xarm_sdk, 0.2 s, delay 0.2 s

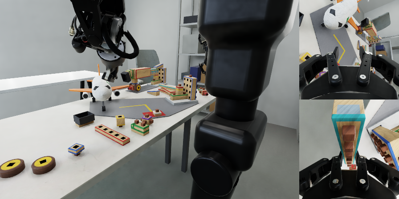R 195 -327 134, 0 -13 -99, 89 45 -5, 32. L 346 201 220, 63 -62 -47, 6 -57 82, 51. Camera -131 587 296, 62 -73 -29, -77 -64 0
right.set_servo_cartesian([195.2, -326.9, 134.0, -176.9, 6.5, 117.0])
right.set_gripper_position(307)
left.set_servo_cartesian([346.1, 201.3, 220.4, 119.7, -18.9, 35.3])
left.set_gripper_position(488)

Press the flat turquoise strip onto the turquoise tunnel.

right.set_servo_cartesian([185.8, -275.0, 136.2, -179.2, -1.9, 114.6])
right.set_gripper_position(2)
left.set_servo_cartesian([342.8, 184.7, 218.9, 121.4, -23.7, 27.0])
left.set_gripper_position(498)
